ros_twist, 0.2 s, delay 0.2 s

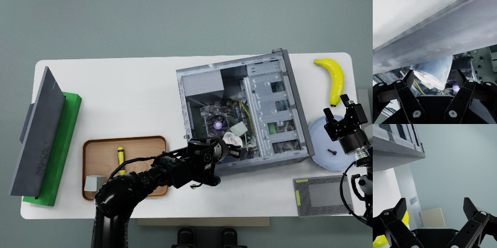R 550 -370 198, 95 30 -10, 17 -24 95, 88. L 432 -49 109, 26 -38 -89, 31 90 -30, 79. Camera 211 45 1252, 25 3 -97, 0 -100 -3

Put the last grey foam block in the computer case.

right_twist: {linear: {x: 0.000, y: 0.000, z: 0.000}, angular: {x: 0.00, y: 0.00, z: 0.00}}
right_gripper: {position: 0.088}
left_twist: {linear: {x: -0.007, y: 0.064, z: 0.139}, angular: {x: 0.09, y: -0.26, z: -0.47}}
left_gripper: {position: 0.080}
